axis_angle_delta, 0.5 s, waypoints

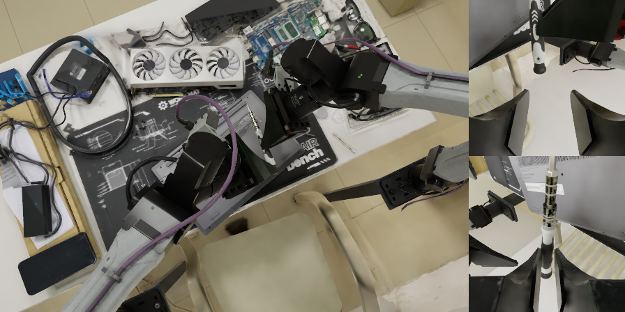R 223 -66 143, 4 71 -71, -7 -70 -71, 15. L 166 -15 188, 14 -75 -65, -3 -66 75, 48. Camera 106 67 812, 17 -8 -98, -42 -91 0

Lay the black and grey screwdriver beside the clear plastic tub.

right position: -2.8 -12.1 1.9; rotation: -0.43 -0.69 0.58 34.7; gripper: 0.0
left position: -6.9 8.6 -7.7; rotation: -0.08 -0.56 0.83 32.7; gripper: 4.8
